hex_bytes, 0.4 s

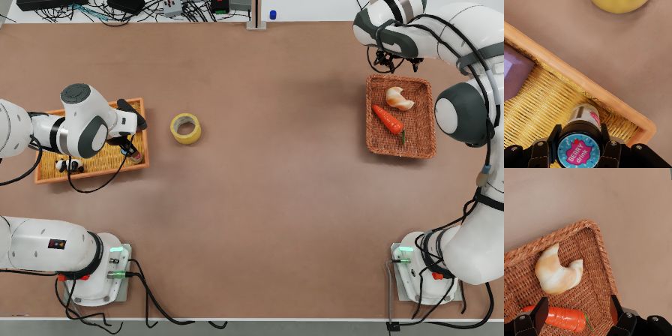R 520 867 672, 52 80 -28, 70 -59 -39, 72. L -435 967 420, 0 100 0, 72 0 -69, 47. Camera 1042, -1 94 34, 100 1 0

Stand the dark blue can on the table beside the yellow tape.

8008008008008008003297E980569C800800800EA3
